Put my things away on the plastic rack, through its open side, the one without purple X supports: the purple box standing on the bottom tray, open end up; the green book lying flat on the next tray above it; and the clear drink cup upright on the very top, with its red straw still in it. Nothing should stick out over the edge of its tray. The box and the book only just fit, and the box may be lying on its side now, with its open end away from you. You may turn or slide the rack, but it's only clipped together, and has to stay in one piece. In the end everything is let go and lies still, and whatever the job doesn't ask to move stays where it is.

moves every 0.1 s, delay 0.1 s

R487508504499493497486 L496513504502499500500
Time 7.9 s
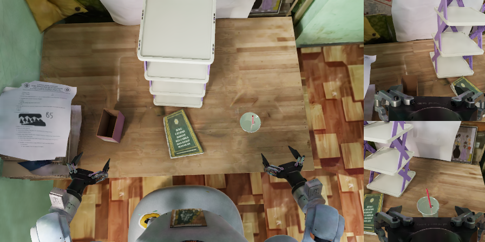C576 R580749281478559577596500527104e575709137 L416749278521557579597498476104e430711132

R475517508497486494486 L492525507504499500500
R462524512495479491490e560495526 L488542510506498498500e491501503
R456529513495475489500e570495539 L486551513508497498500e486504506
R453532513494474489500 L485562510507498498500
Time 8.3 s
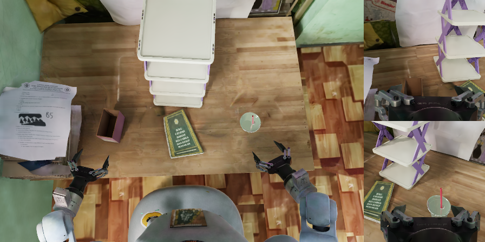C576 R567758286466567566584490553090e592709148 L412761283519548586598500478104e429714134

R453533514494474489500 L484562512507498498500
R454531514495474489500 L484560514507497498500
R456530514495475489500 L487559514506497498500e486521525
R459529514495477490500 L491554514504498498500e481517524
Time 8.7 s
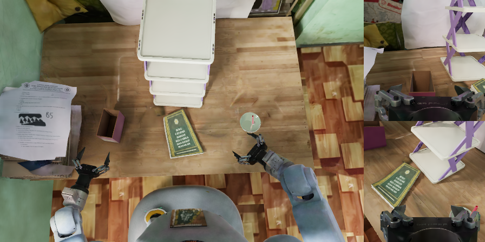C576 R548770292457578545557484581090e613710174 L406783289517537592598501482104e427722142

R461527514495478490500e518506582 L495551512502499499500
R463527514495478490500e506510579 L499542512
R465526515496478490500 L500537512e491514522
R464530517496478490500 L500527510e488508517
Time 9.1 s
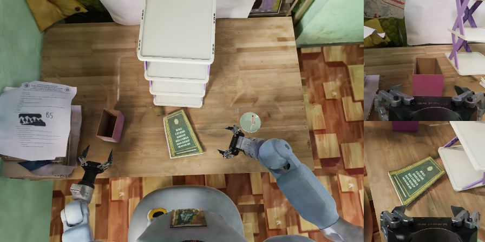C576 R532781297458587525526485595090e617714206 L405800294516534592598501483104e423728151

R463533518495477490500 L501521507
R468538522495478490500 L501511503
R474543525496479489500 L500504501
R483550526496481490500e455514552
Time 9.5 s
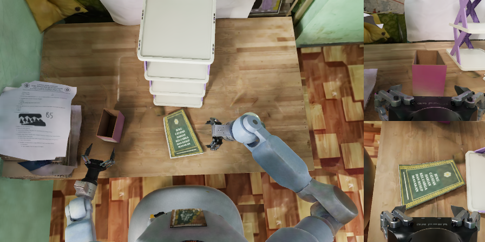C576 R517796306465594506491490599090e604720233 L405805295516535592598501482104e421730155

R489554527496482491500e452511545 Le491497500
R496556525495485491500 Le489496500
R498553524496487492500 L502502499
R501541519497491494500 L502502498
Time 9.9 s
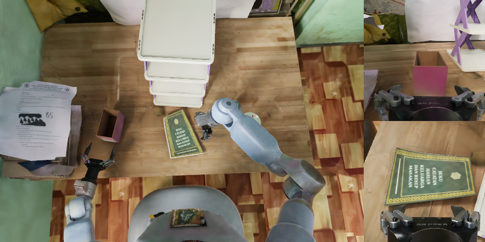C576 R512817316476597494465497594090e587723250 L405805296516535592598501482104e419729155

R503531514497494495500 L500501498
R504516509499497497500 L500501498
R502505503
R502501500
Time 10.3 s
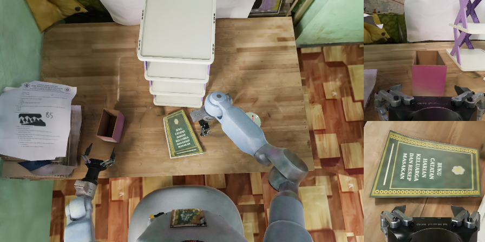C576 R512824320480598491460500592090e578724256 L405805296516535592598501482104e419729155

hold
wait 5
R499512501
R497523501500499500500
R494521496
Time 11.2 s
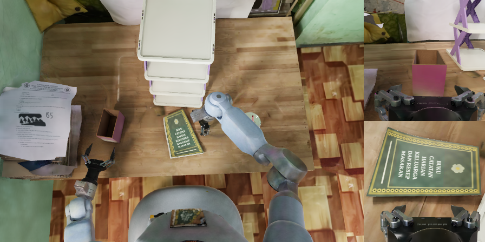C576 R512828320480598492459499591090e577724256 L405805295516535592598501482104e419729154

R492514494
R484506492499498500500
R477502487499497500500
R472500484500497500500
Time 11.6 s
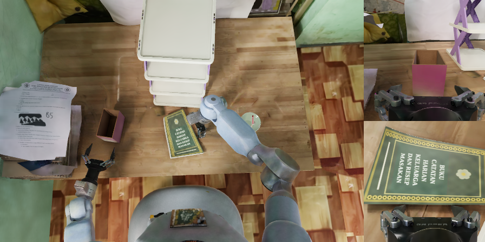C576 R506832317481598490458500591090e572726256 L405805295516535592598501482104e419729154

R468500482500496500500
R465500481500495500500
R465499481500495501500
R467499481499496501500e487500504
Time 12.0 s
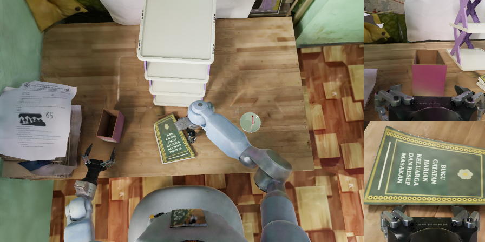C576 R494832310481598490453500588090e566727256 L405805295516535592598501482104e419729154

R468499481499496500500e486499505
R472498486500496500500
R476499488500497500500
R488500494
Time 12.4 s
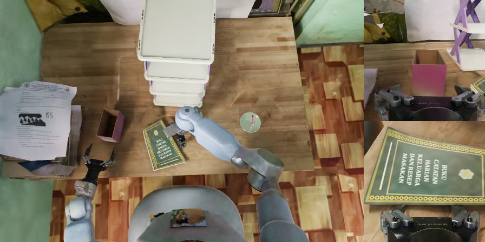C576 R483832304482598489449501586090e562728257 L405805295516535592598501482104e419729154

R495500496
hold
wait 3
R490500493500498501500
R479500487500496501500
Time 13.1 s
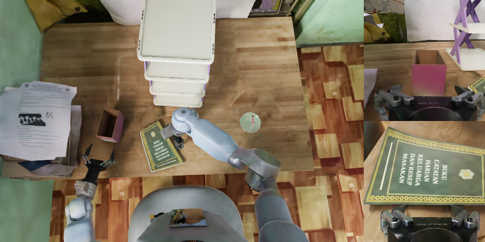C576 R481832303482598488448501585090e560728257 L405805295516535592598501482104e419729154

R469499480499495502500
R468499479499496502500
R473501479499499501500
R473501477499501502500
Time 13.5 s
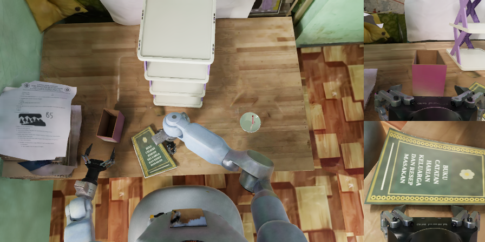C576 R469832295481597486444501583090e554730256 L405805295516535592598501482104e419729154

R472500475499504502500e492504495
R472499475499505502500e493504495
R471498475499505502500
R471498474499507502500
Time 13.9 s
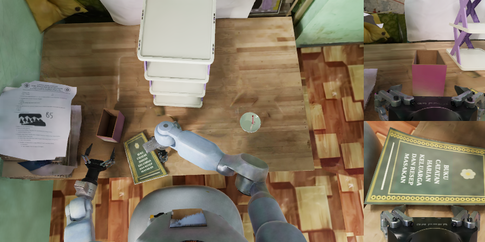C576 R460832286478597487450501587090e551732253 L405805295516535592598501482104e419729154

R474498477499506502500
R477497481499505503500
R486498491500503502500
R493498496
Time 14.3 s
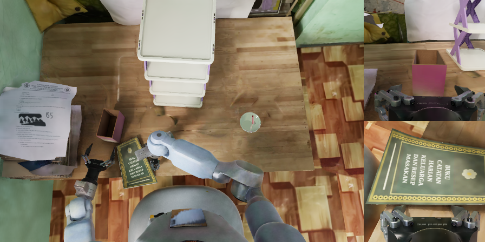C576 R452833278475596487457501590090e548734249 L405805295516535592598501482104e419729154

R497498500
R497498501
R497498501
R498498501
R498498500
R498498500
R498499501
hold
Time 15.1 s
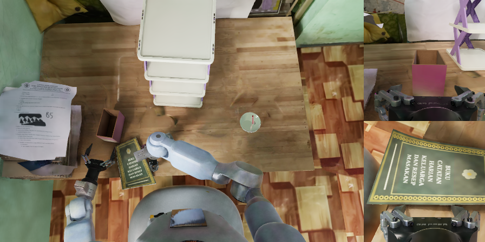C576 R451832279475596488457500590090e549735248 L405805295516535592598501482104e419729155

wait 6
R512494506500501501513 L502508512
R525489511500501501513 L504516523
R542481514500507506509 L505516531
R547472511501511512500 L505514530
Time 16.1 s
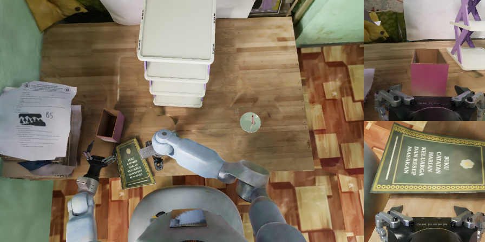C576 R460828283470595489461499592102e561734245 L406809302516535592598501482104e419732161

R554469509501514515500 L505512527
R550464506501514516500 L504511525
R553464507501514516500 L502507514500499500460
R553466507501514515500e555488445 L501503505500499500460
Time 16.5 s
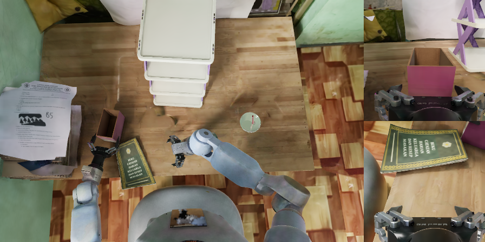C576 R484816287449586498483491598102e588732230 L408812312516534593598501483095e419736169

R556470506501514514500e548484444 L501503500500500500466e493498500
R556471504501514515500 L500502500500500500485e491497500
R560475502501514514500 L500502499500500500485
R561478500501514513500 L500502499500500500485
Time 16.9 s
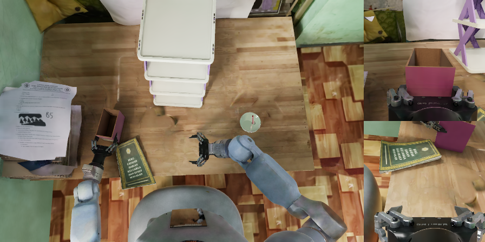C576 R507804289432573512506488599102e608724209 L408813312516534593599501483076e417736170

R562480497500514513500 L500502499
R563483496500513513500 L500502499
R565487494500513512500e519470461 L500502499
R568490493500514511500e514472464 L500502499
